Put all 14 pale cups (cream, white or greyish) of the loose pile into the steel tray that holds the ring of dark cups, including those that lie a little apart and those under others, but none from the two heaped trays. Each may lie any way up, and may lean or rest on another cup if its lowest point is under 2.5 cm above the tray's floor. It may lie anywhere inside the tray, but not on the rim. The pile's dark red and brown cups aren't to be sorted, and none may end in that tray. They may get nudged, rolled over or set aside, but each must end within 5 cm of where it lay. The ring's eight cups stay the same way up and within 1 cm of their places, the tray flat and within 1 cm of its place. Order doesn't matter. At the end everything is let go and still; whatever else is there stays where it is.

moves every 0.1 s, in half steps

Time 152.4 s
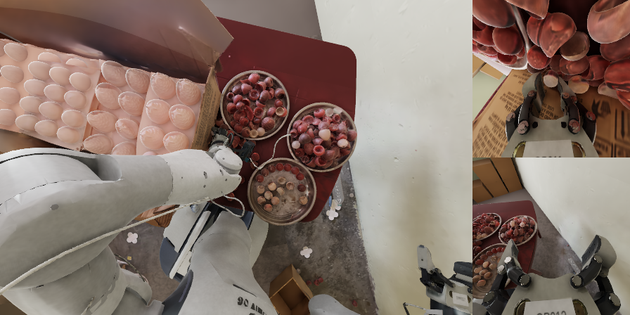C592 R629600195527529592596501471126e584646103 L484664267485586548460539417026e454541235

L507470489
L509470487
L507470488
L509470489
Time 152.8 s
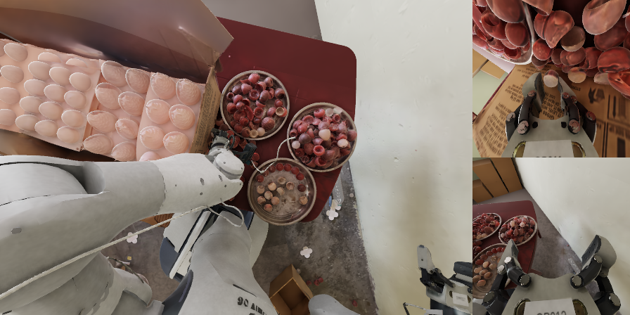C592 R629600195527529592596501471126e584646103 L485659265485586548460539417026e452538233

L508476491
L505486496
L503496497
hold
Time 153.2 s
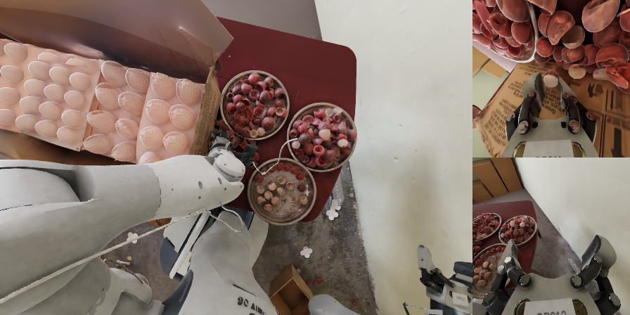C592 R629600195527529592596501471126e584646103 L485656264485586548460539417026e451536232

hold
L509498489498502499500
L516496478495502497500
L522496475493504498500
L520496477493504498500
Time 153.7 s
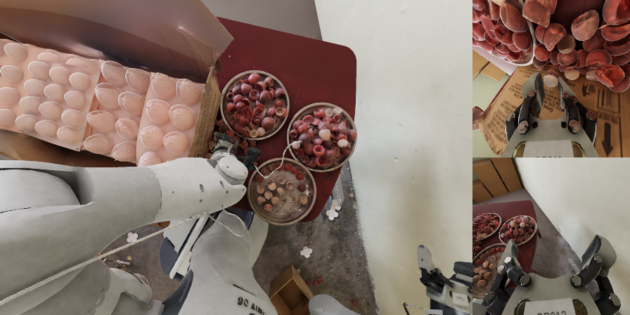C592 R629600195527529592596501471126e584646103 L488656261487588545459537416026e452536231

L520496477496504499500
L522496477496504499500
L522498475493504498500
L518498478493504498500
